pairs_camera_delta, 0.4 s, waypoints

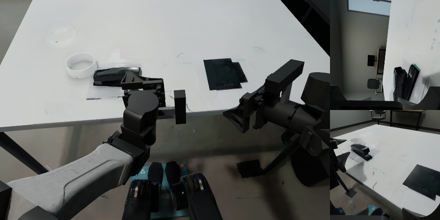R 183 -4 552, -62 -38 69, 76 -50 41, 66. L -95 -76 575, -2 -73 68, 8 68 73, 50. Camera 521, 3 -59 -80

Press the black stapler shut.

R: position x=+0 y=+1 z=+1 rotation rx=+0.2 ry=+0.1 rz=-0.1 grip=-1 | L: position x=+3 y=-4 z=-3 rotation rx=+0.6 ry=+0.9 rz=+0.3 grip=+2
